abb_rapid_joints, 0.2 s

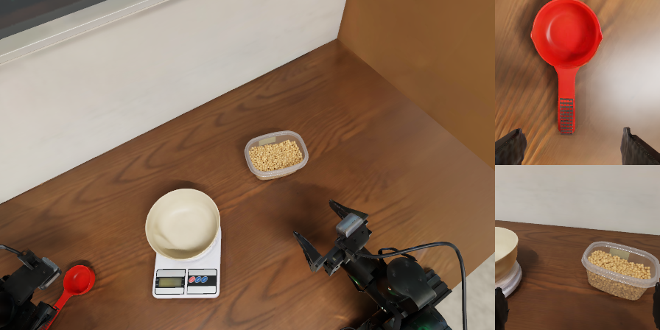R joints -2 2 1 -5 -7 -5, 244 -234 188, 99 10 -10, 11 -99 9, 90. L joints 11 122 104 -70 10 74, 420 305 111, 7 -15 -99, -90 -44 0, 60. Camera 146 -7 792, 40 -27 -88, -55 -84 0
T_ROB_R: MoveAbsJ [-1.6,1.5,1.2,-5.1,-7.5,-4.8], vmax, fine, tool0;
T_ROB_R: g_MoveTo 89.6;
T_ROB_L: MoveAbsJ [10.9,122.1,104.3,-69.9,9.5,74.4], vmax, fine, tool0;
T_ROB_L: g_MoveTo 60.1;

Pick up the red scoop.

T_ROB_L: MoveAbsJ [10.4,124.2,104.7,-68.5,9.0,75.8], vmax, fine, tool0;
T_ROB_L: g_MoveTo 59.3;
